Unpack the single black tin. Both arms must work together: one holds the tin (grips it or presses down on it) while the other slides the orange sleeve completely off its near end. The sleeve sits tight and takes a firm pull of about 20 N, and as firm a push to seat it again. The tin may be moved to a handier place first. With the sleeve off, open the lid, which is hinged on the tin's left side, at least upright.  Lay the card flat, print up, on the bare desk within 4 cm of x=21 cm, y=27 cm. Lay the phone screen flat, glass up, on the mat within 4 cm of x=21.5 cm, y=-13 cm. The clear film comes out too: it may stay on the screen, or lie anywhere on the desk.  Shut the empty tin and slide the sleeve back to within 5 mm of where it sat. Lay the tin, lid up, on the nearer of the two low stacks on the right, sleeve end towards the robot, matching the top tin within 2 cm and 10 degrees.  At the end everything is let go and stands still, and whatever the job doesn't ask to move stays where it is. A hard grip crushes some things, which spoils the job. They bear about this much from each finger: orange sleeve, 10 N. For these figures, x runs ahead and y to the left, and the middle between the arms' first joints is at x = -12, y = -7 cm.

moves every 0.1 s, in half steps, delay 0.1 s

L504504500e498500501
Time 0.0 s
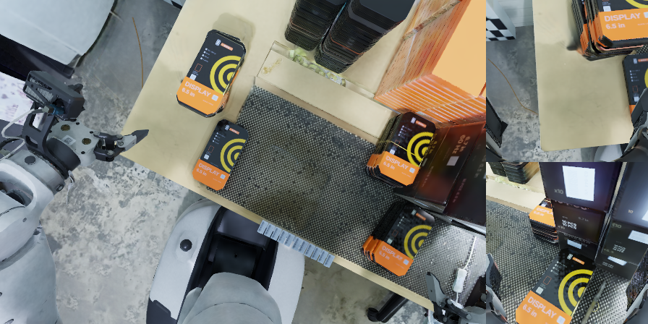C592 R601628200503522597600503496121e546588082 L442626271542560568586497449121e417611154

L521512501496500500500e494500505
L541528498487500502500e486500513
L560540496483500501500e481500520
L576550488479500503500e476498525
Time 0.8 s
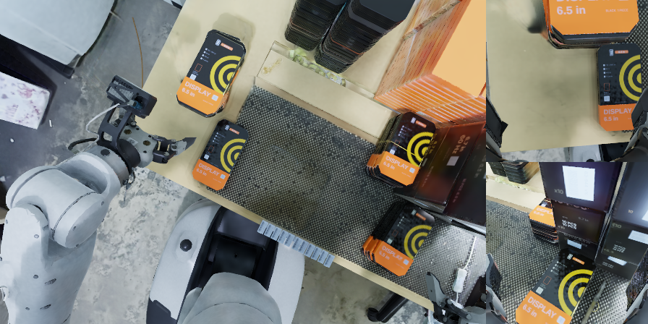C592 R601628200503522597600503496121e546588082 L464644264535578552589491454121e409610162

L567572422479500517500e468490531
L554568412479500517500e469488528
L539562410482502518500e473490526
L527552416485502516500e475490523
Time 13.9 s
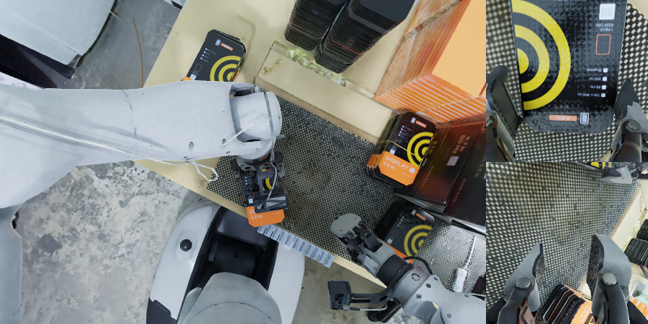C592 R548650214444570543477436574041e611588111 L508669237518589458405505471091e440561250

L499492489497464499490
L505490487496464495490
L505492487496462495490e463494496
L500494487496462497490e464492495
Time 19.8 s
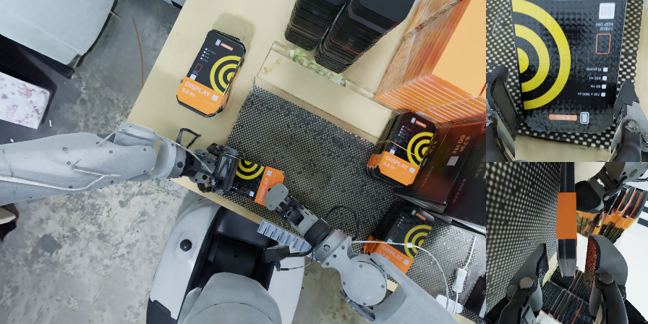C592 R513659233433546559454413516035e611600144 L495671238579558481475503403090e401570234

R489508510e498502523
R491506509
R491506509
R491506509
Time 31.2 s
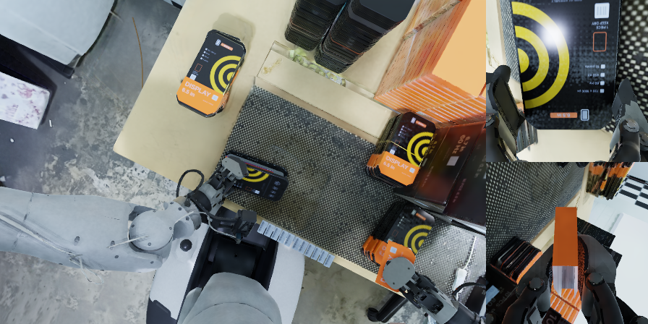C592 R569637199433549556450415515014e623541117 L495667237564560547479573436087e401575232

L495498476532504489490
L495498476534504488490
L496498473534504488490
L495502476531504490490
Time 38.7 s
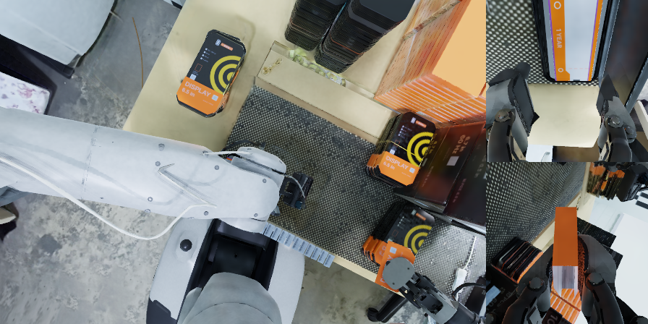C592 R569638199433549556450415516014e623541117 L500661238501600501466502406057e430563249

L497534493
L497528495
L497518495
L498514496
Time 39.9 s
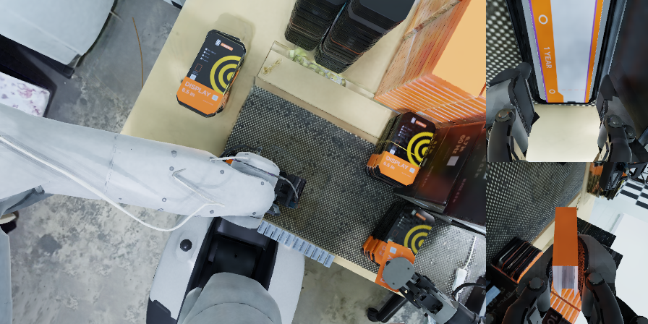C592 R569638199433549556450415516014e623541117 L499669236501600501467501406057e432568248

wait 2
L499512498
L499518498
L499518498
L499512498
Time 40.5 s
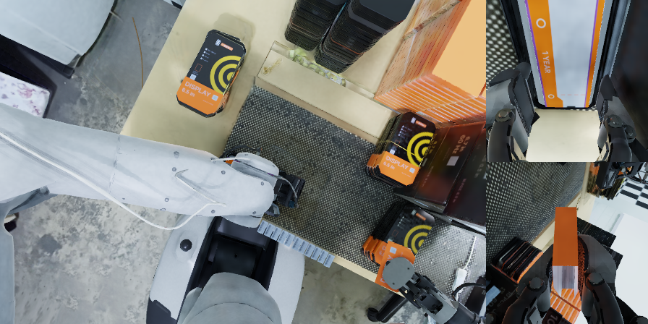C592 R569638199433549556450415516014e623541117 L499672236501600501466501406057e433569247

L500510500
L500512500
L499512498
L499512498
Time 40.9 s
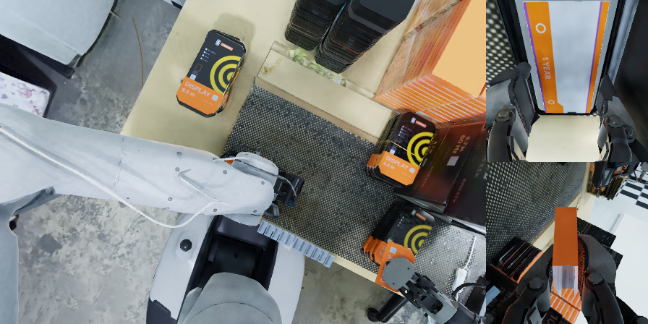C592 R569638199433549556450415516014e623541117 L499674236501600501466501406057e433570247

L499512498
L499506498
hold
hold
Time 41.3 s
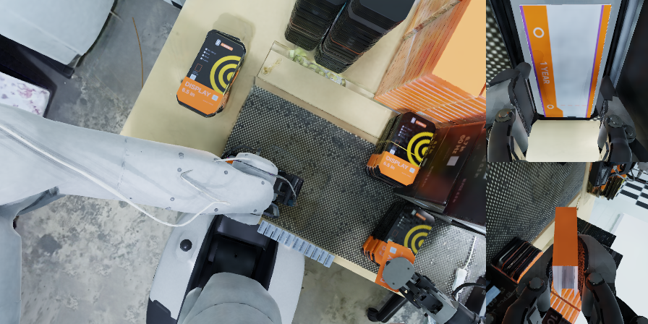C592 R569638199433549556450415516014e623541117 L499675236501600501466502406057e434571247

hold
L499502498500500500495
L499502498500500500495
L499502498500500500494
L499500498500500500494
L499500498500500500494
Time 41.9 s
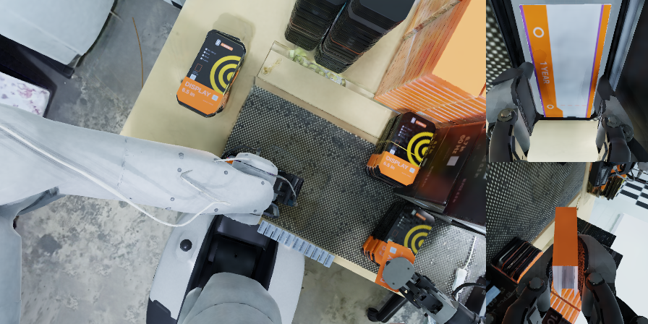C592 R569638199433549556450415516014e623541117 L500675236501600502467502406052e434571247

L499502498500500500494
L499502498500500500495
L499500498500500500507
hold
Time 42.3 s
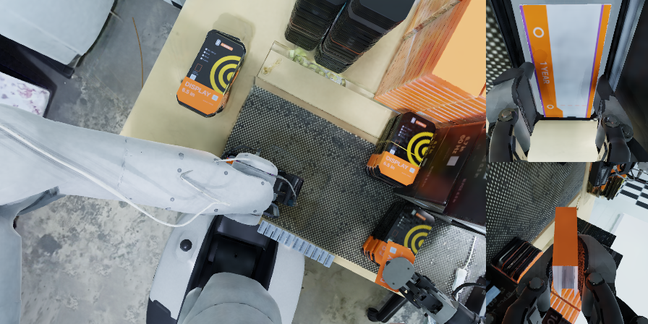C592 R569638199433549556450415516014e623541117 L500675236501600502467502406052e434571247

hold
hold
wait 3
L500480504
L501460511
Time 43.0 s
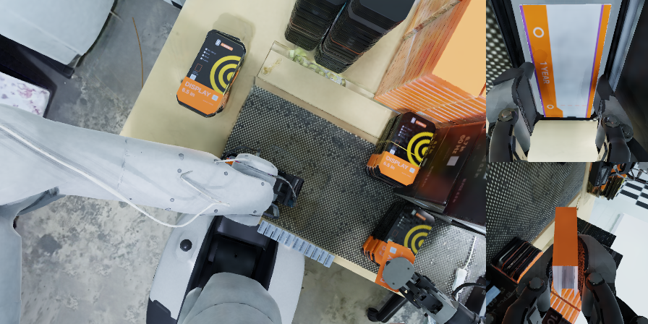C592 R569638199433549556450415516014e623541117 L499675235500600501467501406052e432570247

L480454527
L459460539
L443466543
L467478529
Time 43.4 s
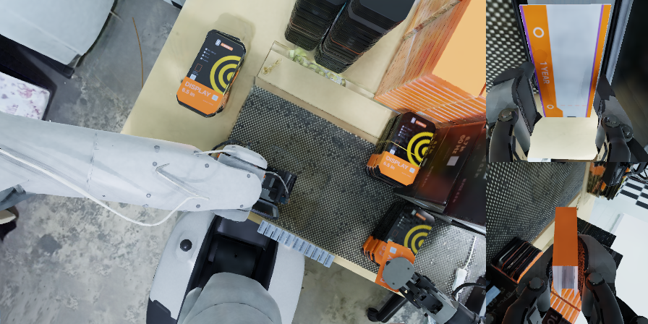C592 R569638199433549556450415516014e623541117 L491668240500600501466501406052e425565247

L464488526
L448494525
L430494534e434490478
L454494524e454498482
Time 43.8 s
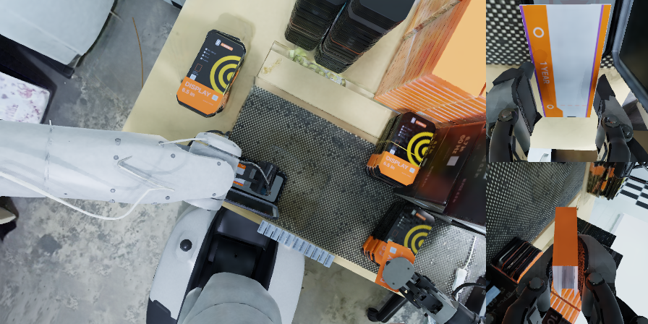C592 R569638199433549556450415516014e623541117 L481667245500600501466501406052e416562245

L457496521500500500500
L447496523
L431496533
L454496524
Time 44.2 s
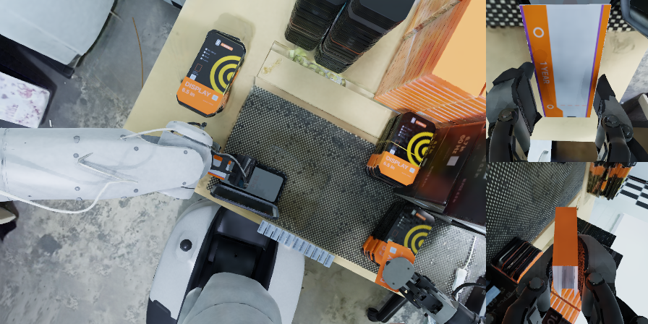C592 R569638199433549556450415516014e623541117 L470667249500600500465500406052e407560241

L454496524
L444496527502502499500
L430498534
L455498526e466498474
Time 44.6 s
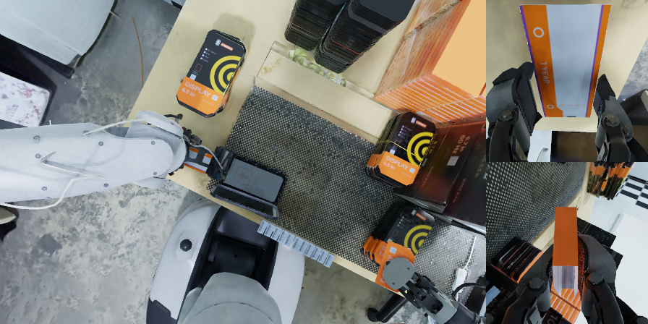C592 R569638199433549556450415516014e623541117 L459667252500600500464500407052e399558236

L456506532e472504478
L454514533
L447516537
L467508524
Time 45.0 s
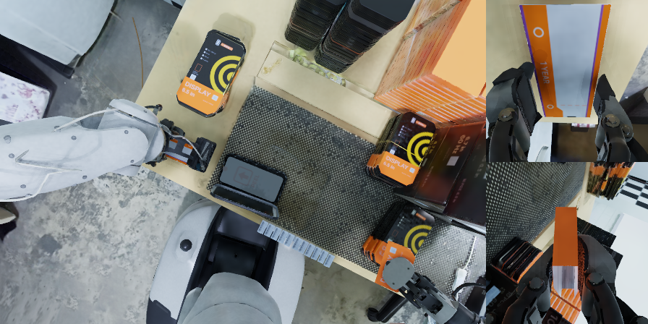C592 R569638199433549556450415516014e623541117 L450669257501600501465501406052e394558233

L475510521
L479514521
L475514521
L479512517
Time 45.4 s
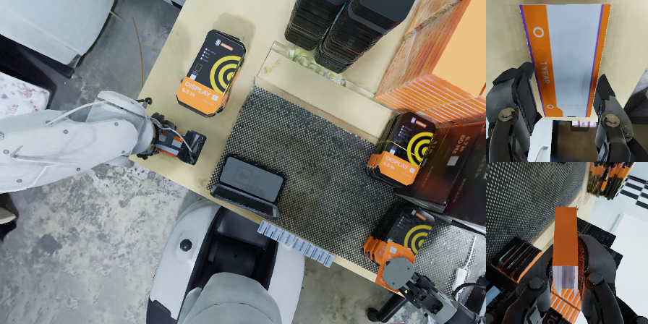C592 R569638199433549556450415516014e623541117 L446672260500600501465501406052e393558232

L483508515
L488506512
L494506510
L495508509
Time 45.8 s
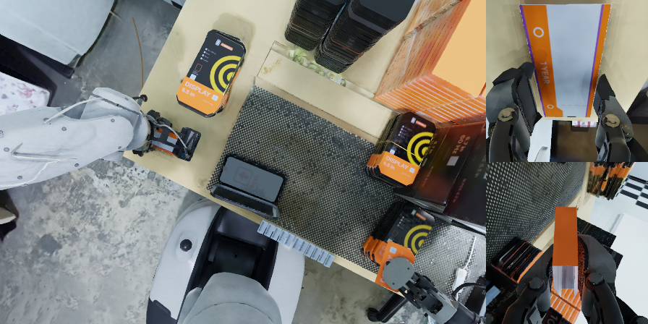C592 R569638199433549556450415516014e623541117 L443674262500600501465501406052e393559231

L499510507
L499506507
L501504506
L499504507
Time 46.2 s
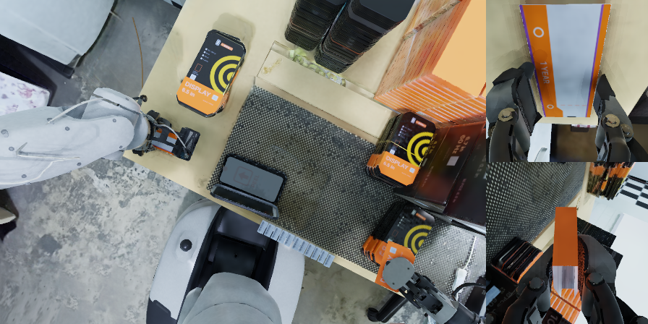C592 R569638199433549556450415516014e623541117 L442676262500600501465501406052e394559232

L501504506
L501500506
L503498507
L502498508
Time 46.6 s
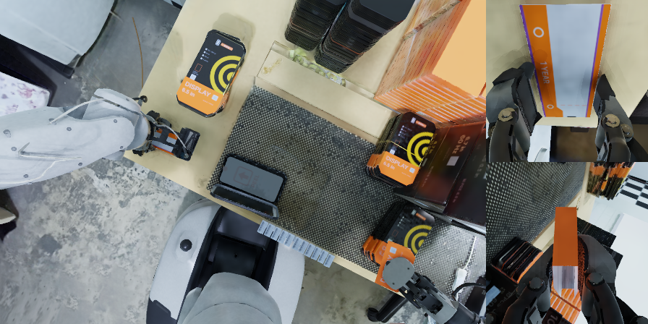C592 R569638199433549556450415516014e623541117 L442677262500600501465501406052e394560232

L502498508
L502498508
L503498505
L503498505
L502498504
L502498504
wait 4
L500500500500502500515
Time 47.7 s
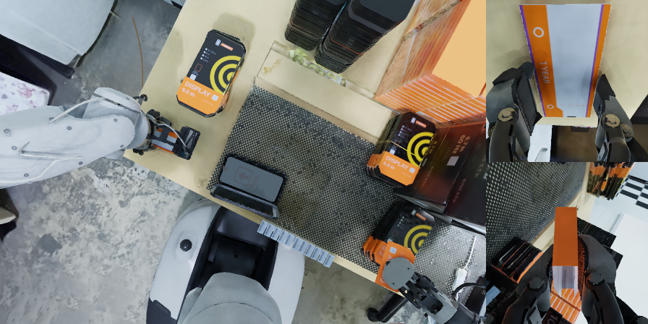C592 R569638199433549556450415516014e623541117 L442676262500600501465501406052e394560232

L500500500500502500515
L500500500500500500511
hold
hold
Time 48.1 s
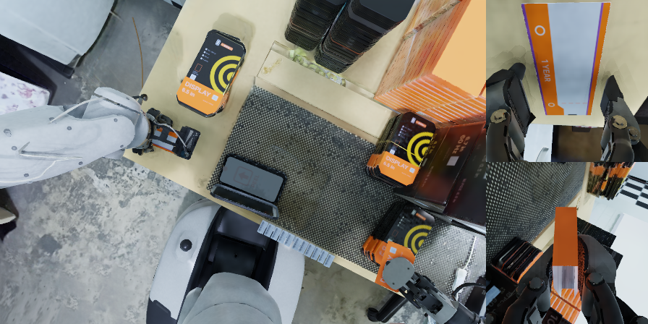C592 R569638199433549556450415516014e623541117 L443676263500600502465502406066e394559232

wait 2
L507472497
L513446494
L540450486
L559470474
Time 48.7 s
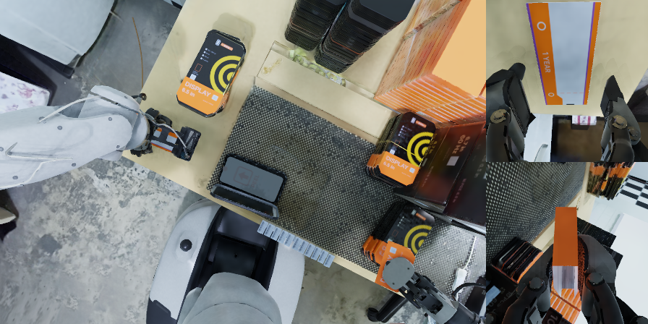C592 R569638199433549556450415516014e623541117 L445669261499600502466501406066e393557232

L570480465499500498500
L545486479
L545490483
L555492476502498499500
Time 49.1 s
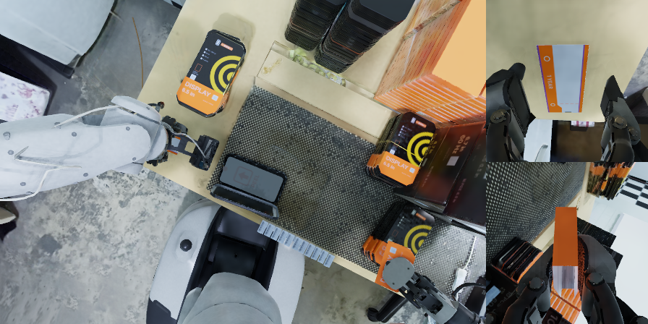C592 R569638199433549556450415516014e623541117 L455667257499600501467501406066e397558234

L575488467
L550492474
L551498476e524522513
L559502474e535528517
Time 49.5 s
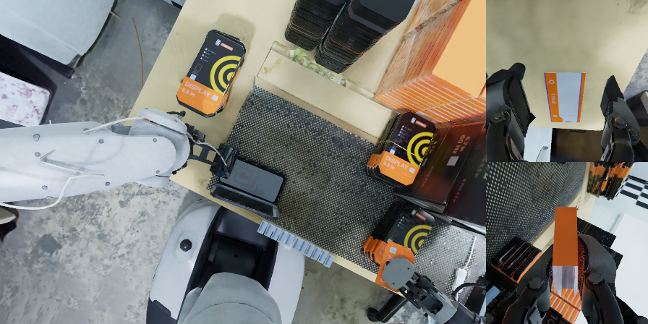C592 R569638199433549556450415516014e623541117 L466665252500600503467502406066e402560238

L576502468
L550500479
L549502481
L559504479
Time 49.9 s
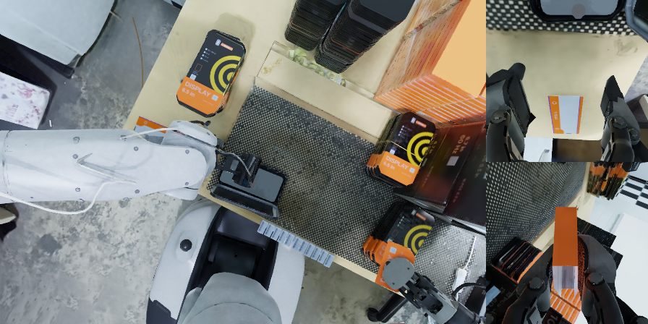C592 R569638199433549556450415516014e623541117 L477665248500600502467502406066e410564242

L575502471
L549502481
L548506479
L552508480
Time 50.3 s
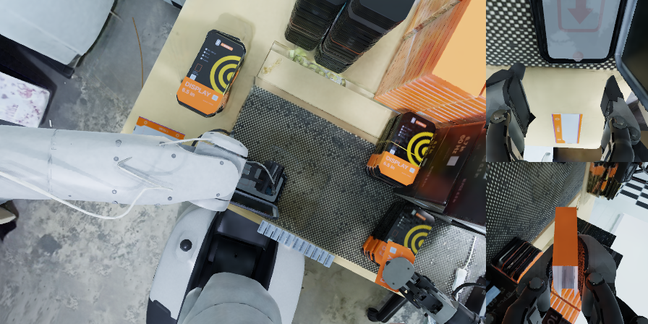C592 R569638199433549556450415516014e623541117 L489665244500600502467502406066e419567245

L558508472e546528504
L541506483e534522502
L529510482
L524512484
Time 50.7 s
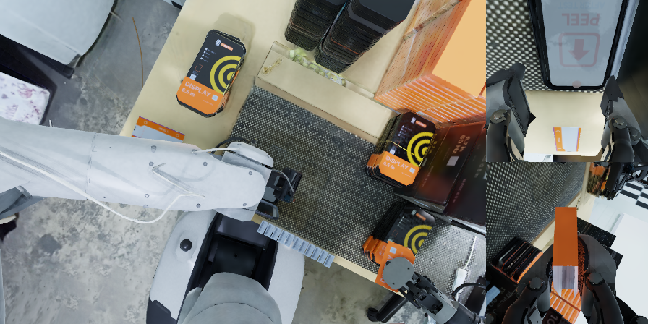C592 R569638199433549556450415516014e623541117 L498667240501600502466502406066e427571245

L519512484
L515510489
L513510490
L511508490
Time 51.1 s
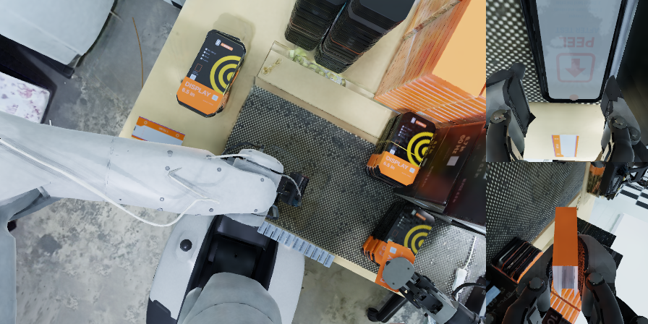C592 R569638199433549556450415516014e623541117 L501668237501600502466502406066e430573245

L507508492
L506508495
L508506494e513496505
L508506494e515494504
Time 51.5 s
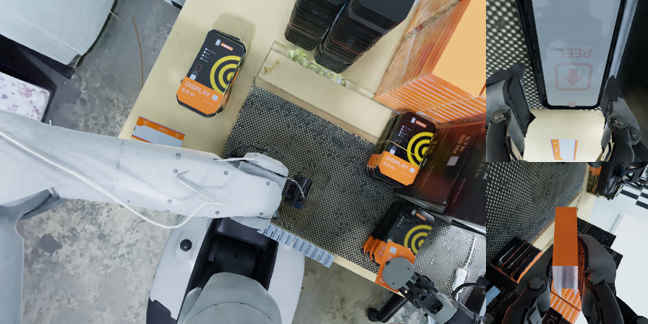C592 R569638199433549556450415516014e623541117 L503670236501600502467502406066e432574245

L503504496
hold
hold
hold
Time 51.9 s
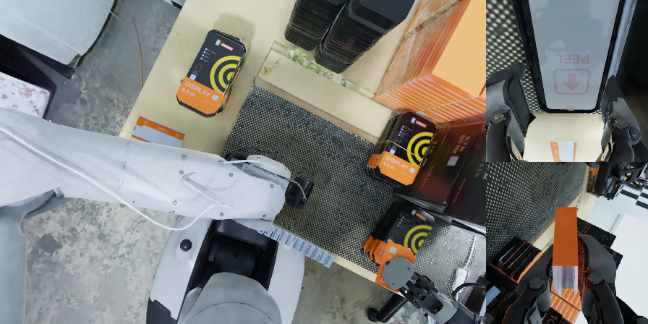C592 R569638199433549556450415516014e623541117 L504670236501600502466502406066e434573246

L501510506500500500490
L503516512500500500490
L502518514500502500494
L500516509
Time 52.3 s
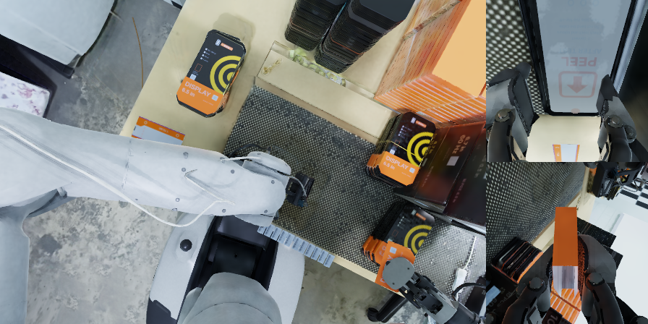C592 R569638199433549556450415516014e623541117 L504672238501600502466502406057e434574246

L498510505
L499510498
L499512498
L498514496
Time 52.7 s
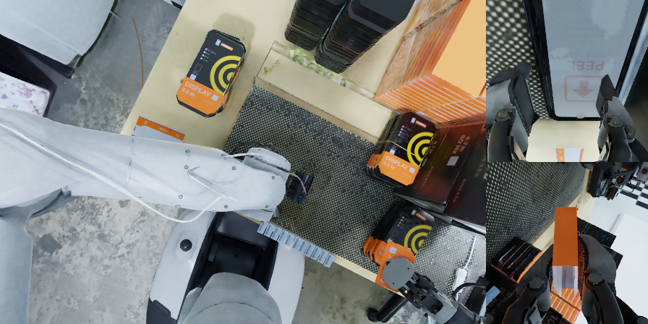C592 R569638199433549556450415516014e623541117 L504674238501600502466502406057e435574246

L497514499
L498512496
L498508496
L498506496
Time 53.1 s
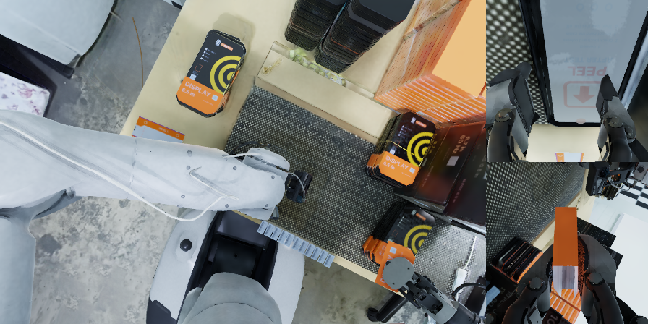C592 R569638199433549556450415516014e623541117 L504675239501600502466502406057e435575245

L498504496
L498504496
L498504496
L498504496
L499504498
L499502498
L496502497
L496502497
L496502497498500501493
L496502497498500501493
L497502499500500500495
hold
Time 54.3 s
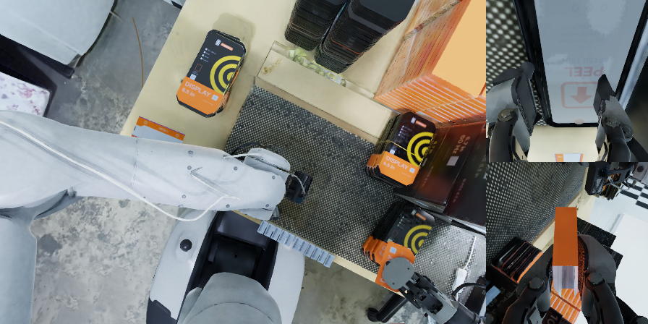C592 R569638199433549556450415516014e623541117 L504676238501600501465501406052e435575245

hold
L498504501
L498504501
L498502501
L496504502
L496504502
L498502501
L498502501
L496504502
L496504502
L496490502
L497478504
L496482497
L499490494
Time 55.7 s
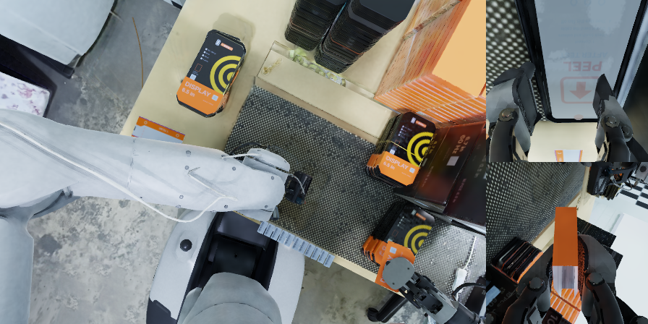C592 R569638199433549556450415516014e623541117 L504673238501600502465502406051e435575245

L497496488
L495496489
L494498487
L492500488
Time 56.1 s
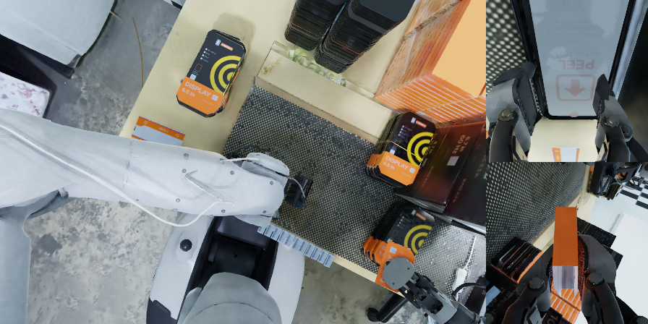C592 R569638199433549556450415516014e623541117 L504673236501600502466502406051e434574246

L495500489
L495500494
L496500497
hold
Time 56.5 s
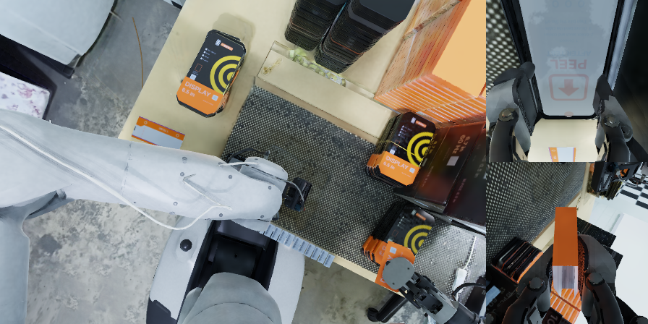C592 R569638199433549556450415516014e623541117 L503672235501600502465502406051e434574245

hold
hold
L498504496500500500516
L497510495498500501516
L497512495498500501511
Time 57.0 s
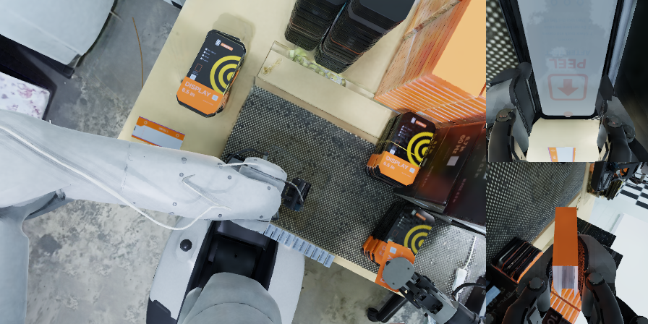C592 R569638199433549556450415516014e623541117 L503673234501600501466502406064e434575245

L500514500
L502514499
L502512499
L502510499
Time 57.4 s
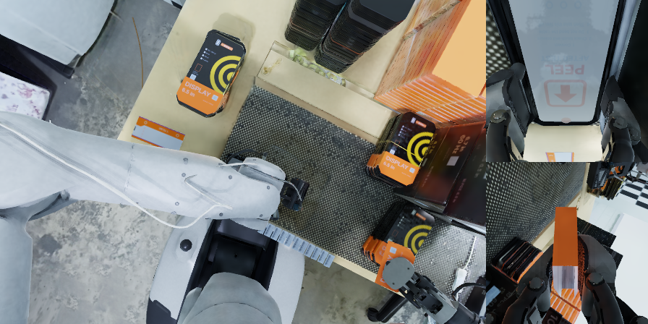C592 R569638199433549556450415516014e623541117 L502675234501600501466501406067e434576245

L500508500
L499508498
L499508498
L499508498
L499508498
L499508498
L499508498
L499508498
L499490498
L499472498
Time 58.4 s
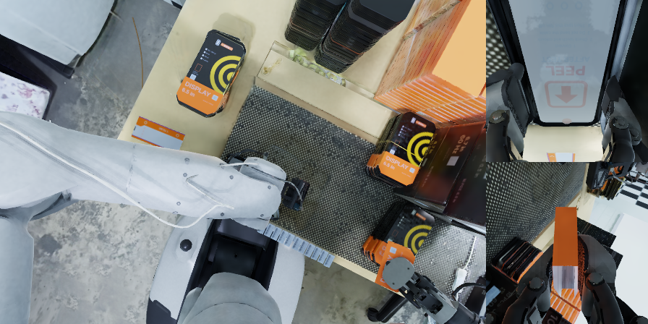C592 R569638199433549556450415516014e623541117 L503675234501600501465501406068e434575245

L499474498
L505486506
L502496504
L504496503
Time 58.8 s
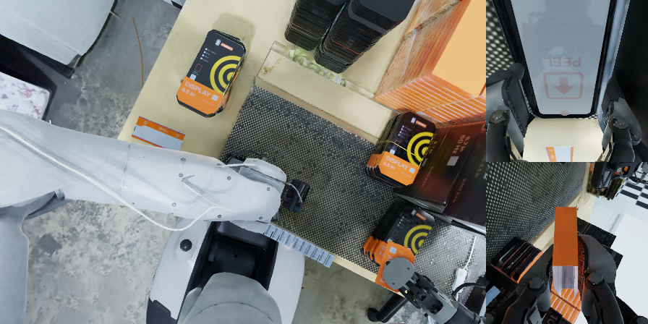C592 R569638199433549556450415516014e623541117 L502672234500600501465501406068e433574245

L504496503
L504496503
hold
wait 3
L504502509500500500489
